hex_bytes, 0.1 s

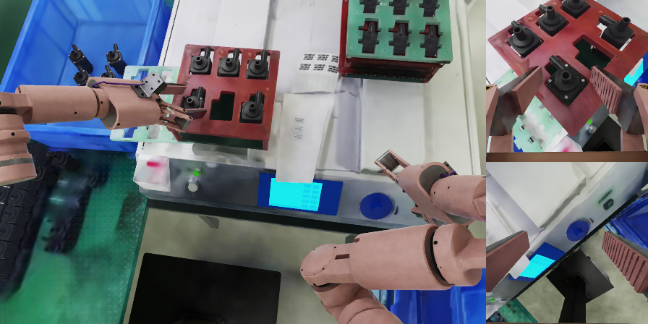R 239 620 157, 5 96 29, 62 19 -76, 81. L -141 571 323, 53 74 41, 61 0 -79, 60. Camera 875, -7 94 33, 100 7 0

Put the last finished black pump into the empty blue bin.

8008008008008008000007F780A8118008008004CA
